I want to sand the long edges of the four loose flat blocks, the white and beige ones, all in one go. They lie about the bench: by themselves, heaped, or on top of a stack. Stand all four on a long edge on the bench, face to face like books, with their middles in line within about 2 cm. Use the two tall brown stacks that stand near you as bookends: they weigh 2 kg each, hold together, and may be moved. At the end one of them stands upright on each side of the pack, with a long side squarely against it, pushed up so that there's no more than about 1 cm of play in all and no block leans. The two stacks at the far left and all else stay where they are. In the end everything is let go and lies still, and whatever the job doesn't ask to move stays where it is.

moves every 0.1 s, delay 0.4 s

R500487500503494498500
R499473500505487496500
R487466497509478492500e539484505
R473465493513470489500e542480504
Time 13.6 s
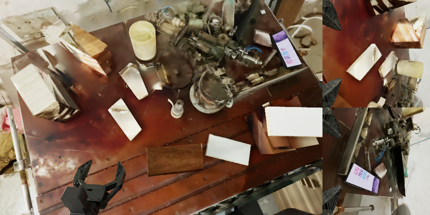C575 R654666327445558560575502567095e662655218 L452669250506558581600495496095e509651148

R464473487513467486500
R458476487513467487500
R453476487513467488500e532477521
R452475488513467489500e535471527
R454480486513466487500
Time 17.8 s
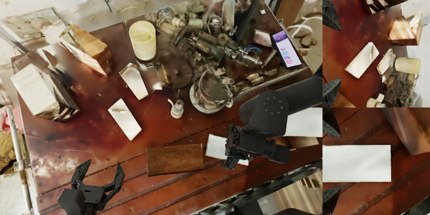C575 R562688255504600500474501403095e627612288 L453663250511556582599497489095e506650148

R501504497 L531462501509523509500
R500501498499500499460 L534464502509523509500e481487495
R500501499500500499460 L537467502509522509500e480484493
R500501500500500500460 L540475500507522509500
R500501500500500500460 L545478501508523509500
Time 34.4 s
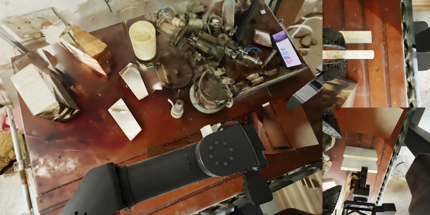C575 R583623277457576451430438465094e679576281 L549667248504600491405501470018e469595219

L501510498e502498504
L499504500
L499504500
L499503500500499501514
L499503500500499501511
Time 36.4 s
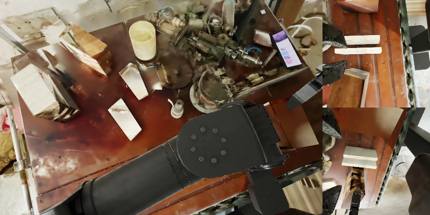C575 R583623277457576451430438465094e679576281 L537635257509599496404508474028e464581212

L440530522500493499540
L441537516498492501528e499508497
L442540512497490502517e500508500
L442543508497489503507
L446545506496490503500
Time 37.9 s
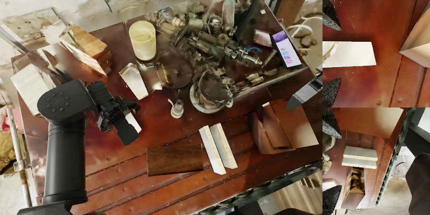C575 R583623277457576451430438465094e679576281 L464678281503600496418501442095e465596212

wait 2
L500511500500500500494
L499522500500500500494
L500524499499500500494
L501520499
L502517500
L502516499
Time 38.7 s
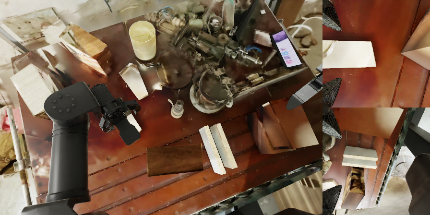C575 R583623277457576451430438465094e679576281 L464683281503600497419501441093e465598212

L501510499500500500490
L501504500500500500490
L501501501500500499460
L501501500500500499460
L501501500500501500460
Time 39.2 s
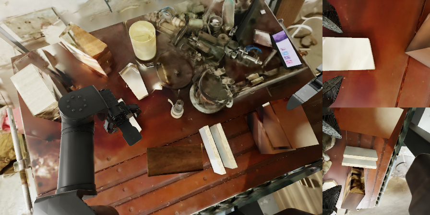C575 R583623277457576451430438465094e679576281 L464693281503600496419500441087e467602214

L501501500500501500460
L501485500500501499460
L501470500500501498460
L512454505504502492490
L525447507506503487490
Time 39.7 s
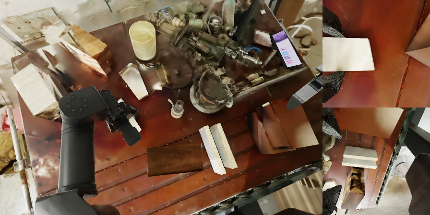C575 R583623277457576451430438465094e679576281 L464693281504600496419501441069e467601214

L535445508507504486490
L540447509507504487490e494493489
R499495500499501500500 L543449508506504488490e495496491
R498490500499502501500 L547450507506504487490
R486491502498506501500 L549452503505505487490
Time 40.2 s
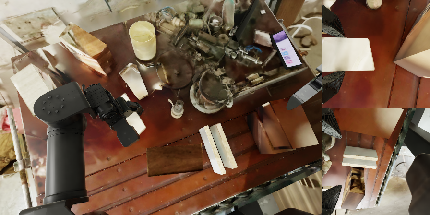C575 R583623277457576451430438465094e679576281 L473675282519598500418516445069e465597212

R474493504496509501500 L550452501505506487490
R468492503496510502500 L552457494504508488490
R466491503496512503500 L555461488504508489490
R470491504496512504493 L557468480503509489490
R474491504496512504493e502505499 L558473474502511489490e498507494
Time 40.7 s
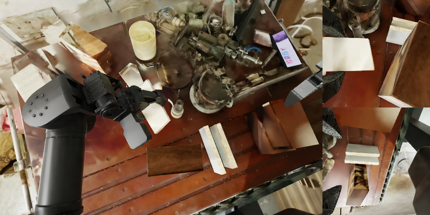C575 R579621278453575452428437472094e679575280 L497649285543590507421541453069e462593207

R478492503496511504478e503506499 L557480471501512490490e500510497
R481494501496509504480 L556486468500512491490
R486499501497508502470 L548489473500511492490
R490502499498506502478 L542490480500511492490
R493504497498503501482 L531495491500507494490
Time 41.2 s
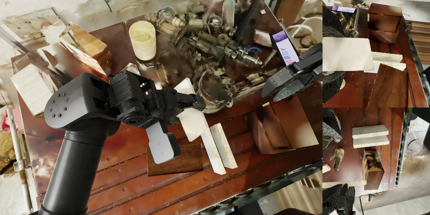C575 R563616281439568459428431493088e679575281 L526633276561579502425558468069e461592205

R495506497499501500490 L524498498500505497490
R497504498499501500495 L512499501
R499502498 L505499500e502506502
Le500505499
L502499500
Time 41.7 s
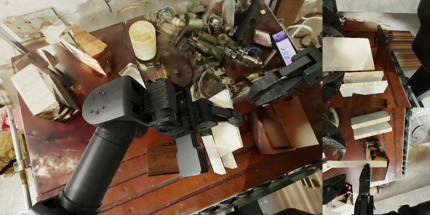C575 R557616282432564464430428504054e680576280 L547629266570571491429567480069e463595207

L502498500
L501498500
L501498500
hold
hold
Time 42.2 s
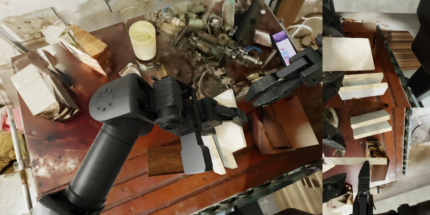C575 R556617281432564464430429505051e679576281 L549628267570571490429568481069e464597209

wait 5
R494506497
R488513493
R485516491499500500493
R485516492499500500493
R487514493500499500486
R489512494500499500489
R494507497500499500487
R498503498500499499491
R499501500500500500464
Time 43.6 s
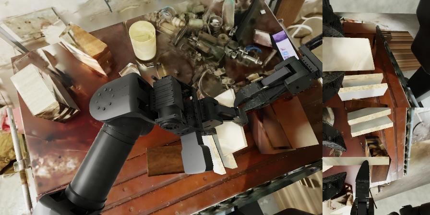C575 R550623279431563464431428506045e676578283 L549628267570571490429568481069e464597210

R499500500500500500467
R500500500500500500478 L500500500500500500527
R500501500501500500482 L500500500500500500527
R500500500501500500482 L489489500501499500524
R500498499500500500482 L478479501501498501513
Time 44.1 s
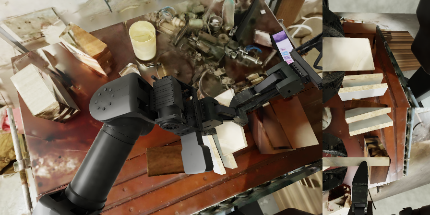C575 R548625278431563463431428506020e674578284 L549628267570571490429568481069e464597209

R509504494503496496490 L462492516506493509500
R518509488506492491490 L455509529510489515500
R529514474510488484490 L453522536509488514500
R537518463514485478490e495491502 L454531539508489513500e502511501
R533534473515487474490e481495509 L455537540507490513500e504516505
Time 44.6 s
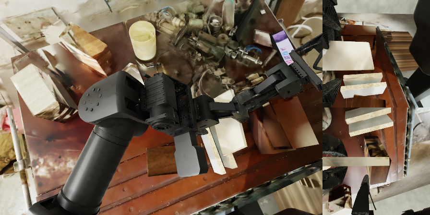C575 R549627277434566463428430503019e673578284 L541624269567574495426565481095e463595208

R525550490515492472490 L458537539507491512500
R520559497514495472490 L457536538505491512500
R515558499513495475490 L455537537504491512500
R508550499509496483490e460518513 L455537536503492513500
R503543497504497489490e471525509 L455537535502492513500
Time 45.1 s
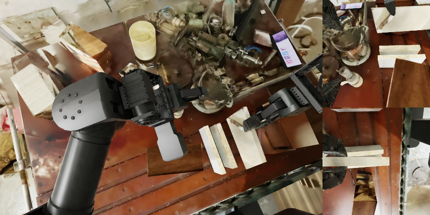C575 R565641267470591470409463478019e669575286 L520637287546587518416549476095e463596207

R500532495501499495490 L455536535500492513500e517512525
R500523497 L454537533499492513500e521510529
R500511499 L457537532499492513500
R500503500 L457536530498493513500
L466532524498494513500
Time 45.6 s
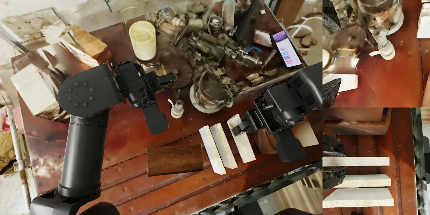C575 R571667267503599486404499470019e651580293 L495655308519593530410529466095e468600215

L474529517498493513500
L487527508499496508500
L498524500499498504500
L498516496
L500509496
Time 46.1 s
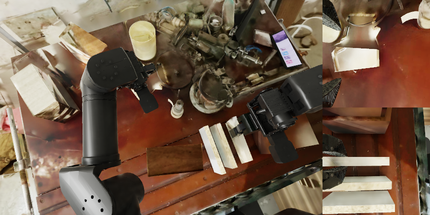C575 R571671267504599486405500470019e649582293 L473674325488595530412504453095e478602229

L499503498
L499503498
L498503498
L498503498
L499502498
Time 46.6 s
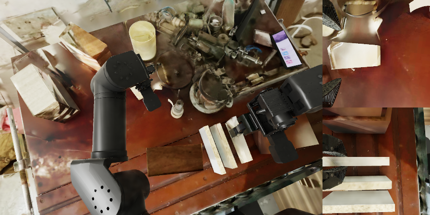C575 R571671267504599486405500470019e649582293 L472679325485594529413501451095e481604231

L500502499
L500502499
L500502499
L500502499
L500502499
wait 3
R500508499 L498508501500500500495
R500517499 L497515503500500499495
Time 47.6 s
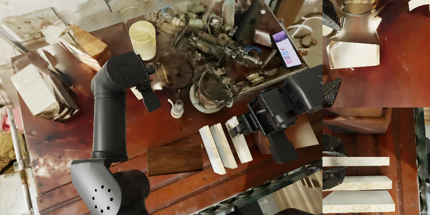C575 R571671267504599486405500470019e648583293 L472680325484595529413500451095e481604231

R501521496 L498519502499500500493
R502519496 L498518501499500500495
R502514497 L499515501
R502511498 L498513499
R501507498 L500512499
R501504498 L501512500
R501502498499500499514 L500508500500500500490
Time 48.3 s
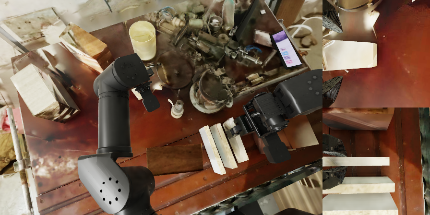C575 R570678267504599487405500470019e647585293 L471688326485595528412501452088e484605233

R501502498499500499509 L500503500500500500490
R501502498499500499507 L500501500500500500460
R502502498 L500501500500500500460
R502502498 L500500500500500500460
R502502498 L500500500500500500460
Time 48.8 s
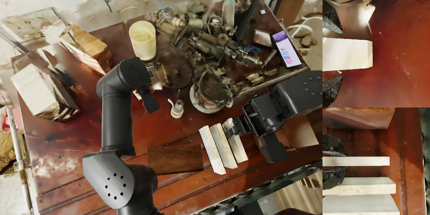C575 R570679267504599487405500470025e647586293 L471693326485595528413501452081e485606234

R502494498 L500485500501501499460
R502485498 L500470500501502497460
R499474501500502504500e518497497 L507454489504506492490
R498468502499505508500e528497495 L516444479506509488490
R496463504497509514500 L518445469506510487490
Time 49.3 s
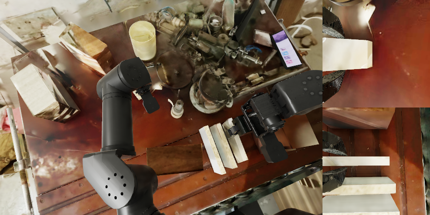C575 R570679266505599486405500470026e647586293 L471692326485595528412501452066e484606233

R492460509496511518500 L523447467505510488490
R491457514496512519500 L525448465505510489490
R491457514496512519500 L526450465505510489490
R490458514496512518500e538504481 L530454463503510489490
R489458514496511517500e532506482 L534457463502510489490
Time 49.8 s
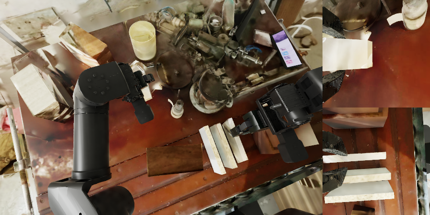C575 R567661267485597483404481480026e661584290 L481667313510593535408522467066e470602218

R487461512495510516506 L539463463501510490490e491497477
R487461512496509516506 L542467462501510490490e492498479
R487462512496508514511 L548474462500511490490
R488464511496507513508 L549477463498511491490
R488468511497507512511 L549481464498511491490
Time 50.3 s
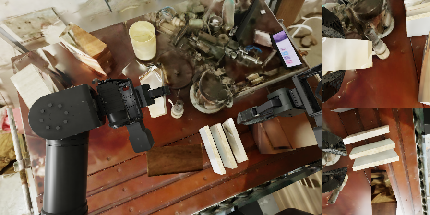C575 R561641274453587482412452499027e677583282 L498646296534588534411542483066e462599204

R490473510498506511508 L547482466498511491490
R492481507498505509511e507506494 L541485471498510492490
R494488505497505508508e507508495 L536490477498509493490
R494500501497503506506 L527494487499506494490e503510506
R495507499498502503500 L522499494499505496490e505512508
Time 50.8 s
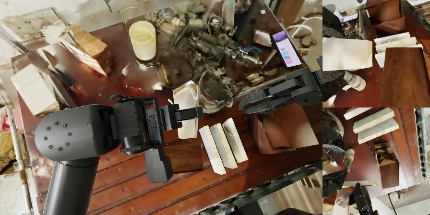C575 R554622279431571485428432513040e684582278 L523634277556580523418557498066e460598197

R498507498 L512499498500502498490
R500505498 L504498500
R500503499 L500497500
R500503499 L499497500
R501503499 L499497500
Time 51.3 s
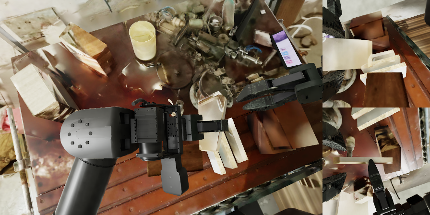C575 R550618281422562487437425519049e686584276 L538631269565575514424565506066e460601199

R501502499 L499497500
L499497500
L500497500
L500498500
hold
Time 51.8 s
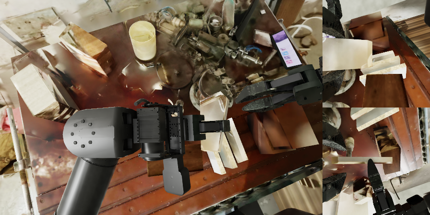C575 R550618281423562487437425519049e686584276 L538631269565574514424565506066e461601199

hold
R493506498
R486512495
R483515492500498500494
R483514494500498500494
R485513497499500500488
R486511497499500500490
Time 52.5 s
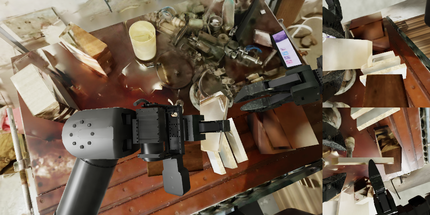C575 R548621281422562488437425519049e684585278 L538631269566574514425565506066e460601199

R492507498500499500487
R497502499500499500491
R499500500500500500464
R499500500500500500467
R499500500500500500478 L500500500500500500529
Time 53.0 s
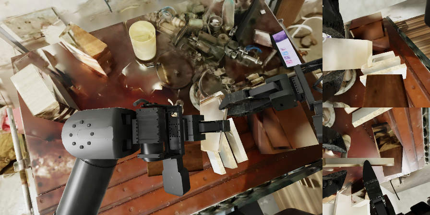C575 R541626279422562487437425519036e678588282 L538631269566574514425565506066e460601199

R500501499500500499482 L500499500500500499529
R500501499500500499482 L491489503499499500526
R499498499500500500482 L481481506497498502514
R508501493502494497490 L477483504490491508500
R517503486504489494490 L479490499483484513500
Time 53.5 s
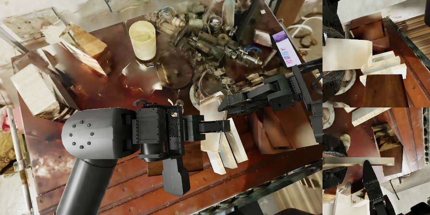C575 R541627279422562487437425519019e678588282 L538630269566574514425566506074e460600199

R533500478508483487490 L481497489479481516500
R547496469511478482490 L482503483478480517500
R551508483512482477490e496494503 L483505480478480516500
R552526500513488472490e489500507 L483505480477479516500
R546539505511491472490 L483507480478478516500
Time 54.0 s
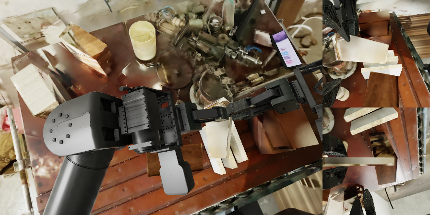C575 R547629273431569480428431508019e678587282 L530623269555583510419556481095e459593199

R541544508511492472490 L484507479480477515500
R530548507509495477490 L484509477484474514500
R518550504507496483490 L483510477488472513500
R510547499503497489490 L484512478495470512500e496486474
R503542496501498493490 L486513479501469511500e496487469
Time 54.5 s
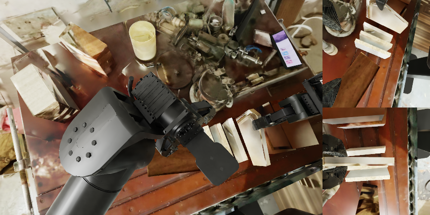C575 R574642269478596484406474476019e674585284 L520625260529595489428515433095e458585196

R500532498500499496490 L486512481504472510500
R500523497 L489511484505475509500
R500511499 L493510488504479507500
R500503499 L497508490504483506500
L498509494502489504500
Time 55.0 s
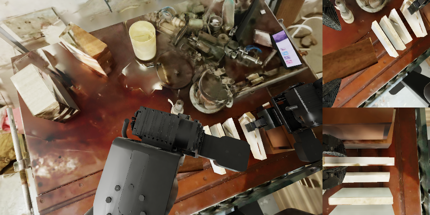C575 R581665271502600493405499470019e665590288 L512630250516598491475495403095e457580187

L500510497501494502500
L501507499500497501500
L502504498e501495502
L501502499e501495501
hold
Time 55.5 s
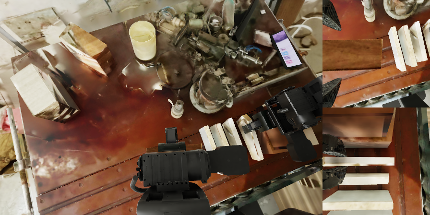C575 R582670271503600492405500470019e664593289 L509634246508600502507502400095e456579182

hold
hold
hold
hold
hold
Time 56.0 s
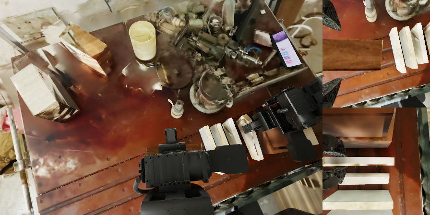C575 R581670271503600492405500470019e664593289 L509636246507600502509502400095e457578183

hold
R500508500 L500512499
R500516500 L499524499
R502520498 L500533497
R502519498 L500536497
R501515498 L500537496
R501511498 L500536495
R501506499 L501530495
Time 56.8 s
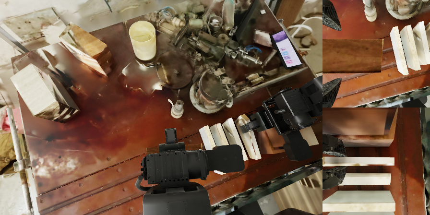C575 R581674271502600493405500470019e663594289 L509643247506600503509503400095e456580183

R501503499 L501524495
R502503499500500500514 L500513497
R502503499500500500509 L500505498
R502503499500500499507 L500502500500500500460
R501502499 L500502499500500500460
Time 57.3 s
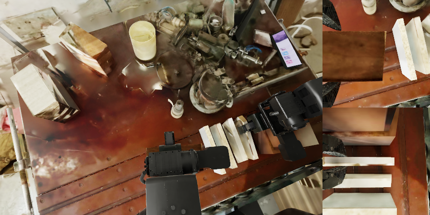C575 R581678271502600493405500469019e663596289 L509657246507600503508502400095e456585183

R501491499 L500501499500500500460
R502481500 L500500499500500500460
R500464502 L501494499500501500460
R500454502 L502487499500503500460
R499448504 L507488501501514500490
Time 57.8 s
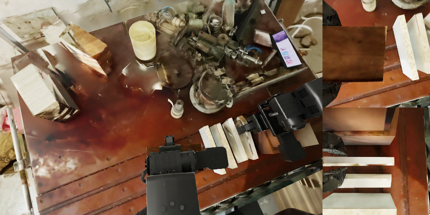C575 R581677270503600492405500469026e663595289 L509660246507600502508501400081e456586183

R499447504 L510491508504523500490
R499447505 L511495508504526500490
R500447505 L512496504502528500490
R511456512 L512496505502529500490
R522465519 L512496507503529500490
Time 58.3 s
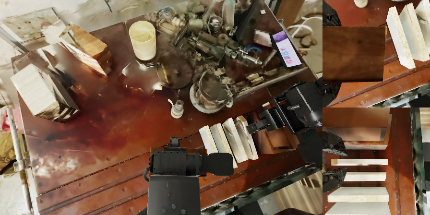C575 R582657270503600491405501469026e664588289 L512658244508600499493499400081e456585182

R528478522 L513496507503529500490
R529486523e530488483 L513496505502529500490e502505516
R524492517e523488486 L514497505502529500490e502506520
R518493514 L516497506502529500490
R509497507 L515496505502527500490
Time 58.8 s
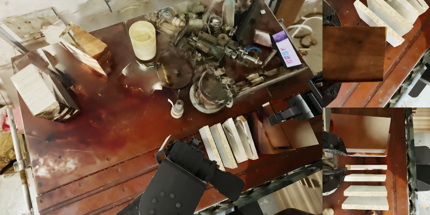C575 R587636274503600493405500468026e670579286 L519658244508600496443502418081e456585184

R503500503 L513496505502524499490
L515497508502515499490
Re502489497 L519498510502508500490
Re502486497 L521497509501504499490
R502499502 L521497509
